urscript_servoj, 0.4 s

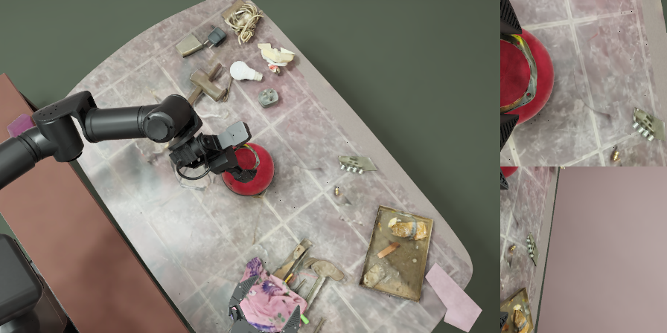R joints 3 -10 -33 -148 -8 67 43, 485 -333 260, 92 28 -26, 29 -96 -1, 108. L joints -72 11 -53 -62 102 64 58, 630 -16 130, 47 -14 -87, -29 -96 0, 79. Camera 417 -301 1476, 15 19 -97, 79 -61 0
servoj([0.0554, -0.1737, -0.5802, -2.5906, -0.1385, 1.1752, 0.7527]) # right
rq_move(0) # right
servoj([-1.2508, 0.1902, -0.9222, -1.0801, 1.7865, 1.1257, 1.0072]) # left
rq_move(68) # left

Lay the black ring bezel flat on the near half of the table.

servoj([-1.2742, 0.2147, -0.9301, -1.1182, 1.8722, 1.1247, 1.0706]) # left
rq_move(98) # left
